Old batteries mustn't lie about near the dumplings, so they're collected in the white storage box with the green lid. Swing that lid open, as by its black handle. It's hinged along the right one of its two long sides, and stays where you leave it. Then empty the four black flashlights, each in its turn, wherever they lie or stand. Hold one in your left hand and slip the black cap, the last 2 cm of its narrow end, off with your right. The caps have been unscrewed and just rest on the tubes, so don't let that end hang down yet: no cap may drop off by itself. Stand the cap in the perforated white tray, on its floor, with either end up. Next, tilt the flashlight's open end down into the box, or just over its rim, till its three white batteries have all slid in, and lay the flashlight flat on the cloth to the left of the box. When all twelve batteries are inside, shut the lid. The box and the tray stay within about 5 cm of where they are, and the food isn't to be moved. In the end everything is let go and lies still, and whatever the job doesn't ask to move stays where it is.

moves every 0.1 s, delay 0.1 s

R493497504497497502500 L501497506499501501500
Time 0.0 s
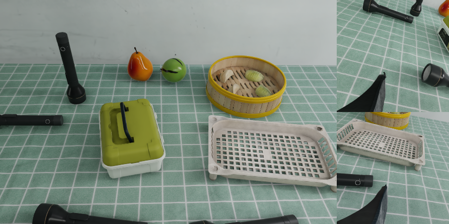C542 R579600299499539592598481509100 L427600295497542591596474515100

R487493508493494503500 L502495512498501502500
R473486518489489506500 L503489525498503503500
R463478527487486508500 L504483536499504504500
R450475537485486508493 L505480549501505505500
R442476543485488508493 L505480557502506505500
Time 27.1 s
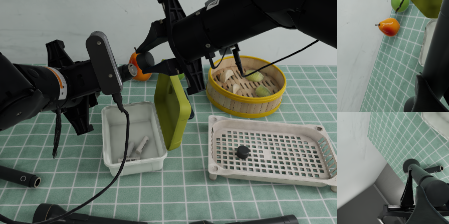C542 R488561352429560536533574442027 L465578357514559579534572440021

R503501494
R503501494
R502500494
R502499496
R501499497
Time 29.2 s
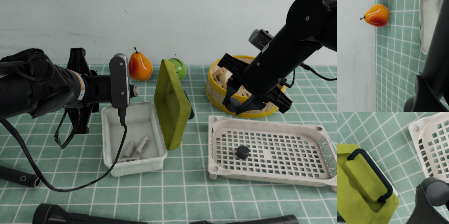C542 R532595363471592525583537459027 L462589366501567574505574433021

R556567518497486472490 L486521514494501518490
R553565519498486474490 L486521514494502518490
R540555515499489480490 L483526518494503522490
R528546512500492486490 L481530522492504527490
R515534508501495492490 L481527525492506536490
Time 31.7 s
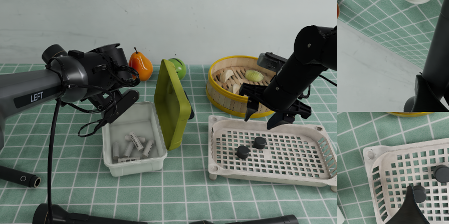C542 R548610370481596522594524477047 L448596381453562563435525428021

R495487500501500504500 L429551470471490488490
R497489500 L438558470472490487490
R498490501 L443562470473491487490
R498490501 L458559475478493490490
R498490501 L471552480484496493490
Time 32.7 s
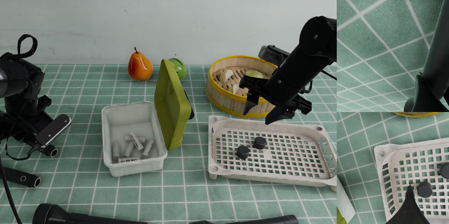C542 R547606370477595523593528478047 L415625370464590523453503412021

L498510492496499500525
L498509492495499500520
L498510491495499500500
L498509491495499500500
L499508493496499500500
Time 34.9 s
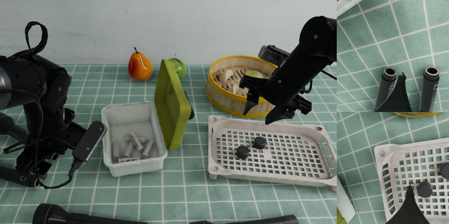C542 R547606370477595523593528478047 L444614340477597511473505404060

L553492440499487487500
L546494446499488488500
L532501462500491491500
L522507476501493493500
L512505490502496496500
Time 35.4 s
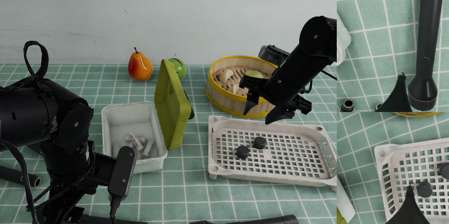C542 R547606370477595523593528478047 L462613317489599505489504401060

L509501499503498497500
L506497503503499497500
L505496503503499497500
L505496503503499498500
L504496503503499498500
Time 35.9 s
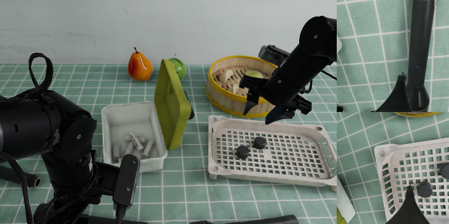C542 R547606370477595523593528478047 L463614315491599505492504400060

L504497503
L502498502
hold
hold
hold
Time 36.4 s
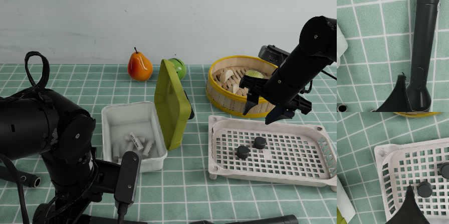C542 R547606370477595523593528478047 L464614316492599507493506400060

hold
L500513501
L499526503
L499535504500500500495
L497539504499500501495
L496533504499500501485
L496526503499500501488
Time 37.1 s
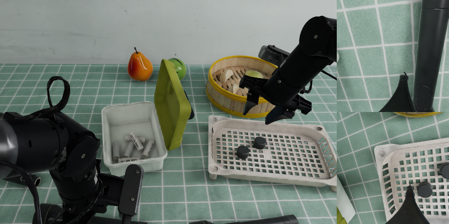C542 R547606370477595523593528478047 L465623316494600507492507401053

L496516503500500501494
L496510502
L495506501499500502460
L495505500499500502460
L495505500498500502471
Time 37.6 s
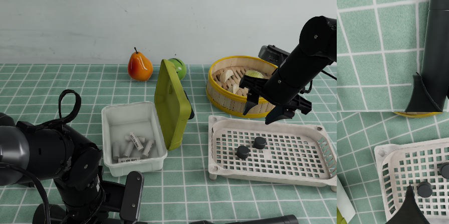C542 R547606370477595523593528478047 L465627317494599508492508401025

L495505500498500502480
L496505500499500502480
L496504500499500501480
R491492492501499505500 L496496500498500497490
R481483485502498510500 L497489500498500493490
R466470472503497517500 L504472505502497485490
R456459465504496523500 L514456510508495478490
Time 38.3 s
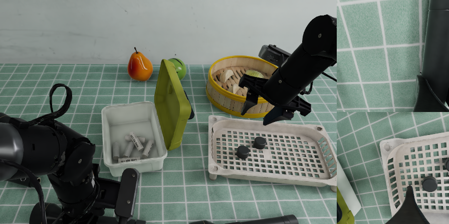C542 R544603367471593523591534478047 L464626318498600507494507400020

R448452458505496526500 L524444519516490474490
R444450456506496528500 L531440526522487473490
R444450455506496529500 L533440532524484474490
R445450454506496529500 L533439534525483474490
R452455459505497526500 L529445529521486477490
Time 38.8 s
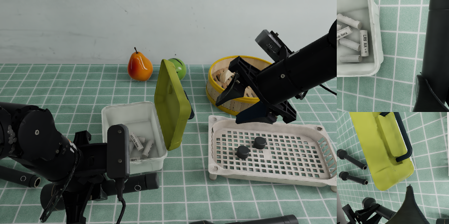C542 R523584350439575526573566484047 L471608326525592529514526405020

R458460464505498522500 L525450524519488479490
R468475475503499515500 L519460518515492484490
R474487483502499510500 L516465514512493486490
R485496491502500505500 L511473510509496490490
R493499495 L508479506506498493490
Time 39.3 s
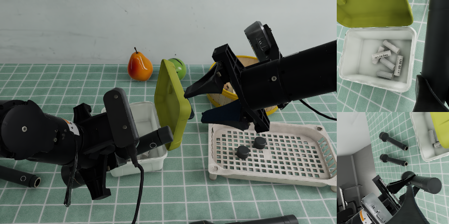C542 R507572338422556527555583489047 L478596334536579549533538414020

R499500498 L506483504505499496490
L505484503505500497490
L505484503505500497490
R501500498 L504484503505500497490
L504486503504500497490
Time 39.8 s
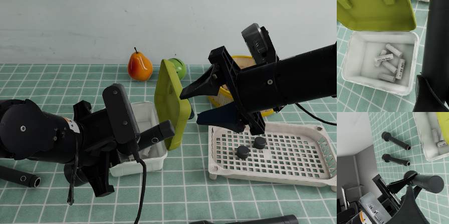C542 R506572338421555528554583489047 L479595334538577551535539415020

L503490503503500498490
L502493502
L502496502
L501497501
hold
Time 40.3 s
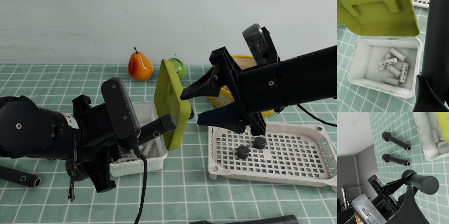C542 R507572337421554528554584490047 L480592335539575553536541416020

hold
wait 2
R492507500499499501500
R485513500
R480518501
R479522502
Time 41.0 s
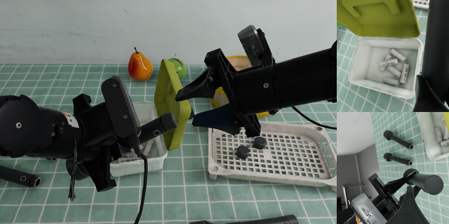C542 R504573337420553528553584491047 L480592335539575553536541416020

R482519502
R485516501
R491511501499501500460
R496508501499501500460
R497505501499500500467
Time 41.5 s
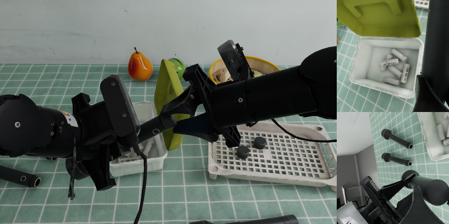C542 R498578337420554528553584490030 L480591335539574554537541417020

R497503500499499501473 L501502499
R497503500499499500473 L501502499
R497503500499499500473 L501502499
R500501500 L501502499
R504499501 L501502499
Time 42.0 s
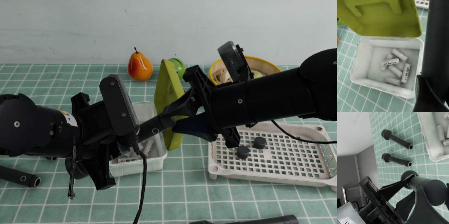C542 R498579337420553529553584491027 L480591335539574554537541417020

R508496501 L501502499
R513493502 L501502499
R516490502 L501502499
R520487504
R518487505 L497502501
R515488507502503500490 L495502502
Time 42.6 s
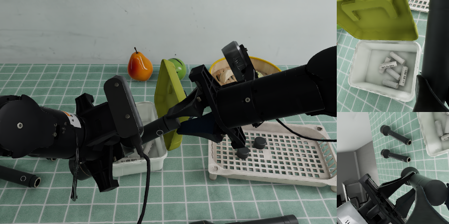C542 R500578336419554524553584490027 L482591334541574553536541416020

R512490507502503500490 L494503502
R511490507502503500490 L494503502
R511490507502503500490 L494503502
R511490507502503500490 L494503502
R511491507503503500490 L494504501
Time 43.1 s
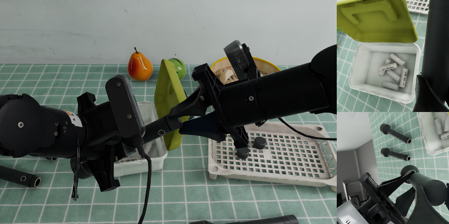C542 R501578335419554523553584489027 L482590334541574553535542416020

R510491507503503500490 L494504501
R510491507503503500490 L494504501
R511491507499505498490 L494504501499497500490
R511491507497507497490 L494505501498497500490
R512491507492511495490 L494505501498497500490
R512491507488513494490 L493505501
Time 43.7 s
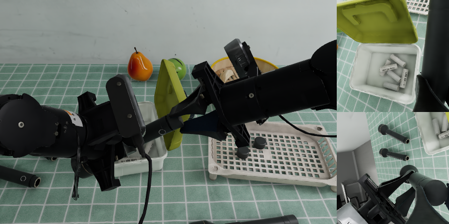C542 R501577335421557523555582486027 L482590334541574554535542416020

R512491507487514494490 L493505501498497500490
R512492507488513494490 L493505501
R507497501490508495490 L501501499
R503500498491505495490 L505498498
R501502497494502496490 L505498498
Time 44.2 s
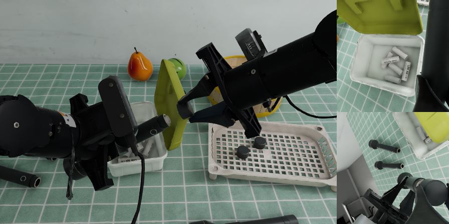C542 R505574338430566527556575464027 L479592335538575554537541417020

R500504498497501497490 L505498498
R499506498 L504498499
R499505498 L502498500
R499505498 L501498501
R499505499 L501498501
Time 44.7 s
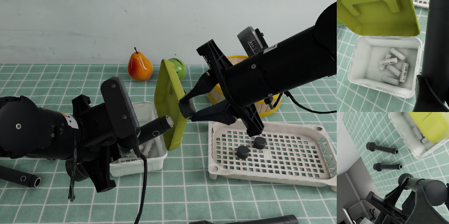C542 R506574338431568526556572460027 L480592335539575553537540416020

R499504499 L501498501
R500503499
hold
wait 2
R510504504501498497490 L496502505501501503490
R521506509503496493490 L493504510501501506490
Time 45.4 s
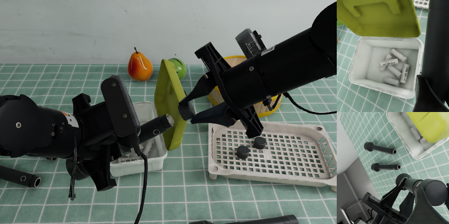C542 R506575338432569525558571460027 L480591335539575554537541416020

R533521520508491484490 L488507516501501509490
R542533531512488477490 L484508519501500511490
R544545539515484472490 L480509522501499512490
R544550543515482470490 L479509523501499512490
R540552545515480469490 L478510524501500513490
